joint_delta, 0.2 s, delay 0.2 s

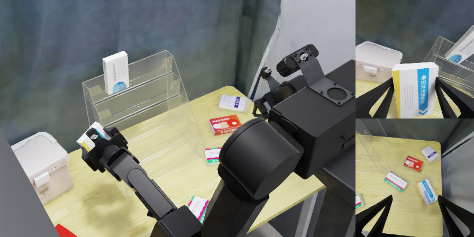R joints 3 17 1 -118 -14 -9 79, 369 -264 207, 57 0 -82, 0 -100 0, 99. L joints 11 -11 1 91 32 5 -24, 543 270 251, 98 -5 -20, 3 -93 37, 78. Camera -417 740 1270, 58 -47 -67, -63 -78 0

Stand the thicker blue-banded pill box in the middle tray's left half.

L507517416518391473603496
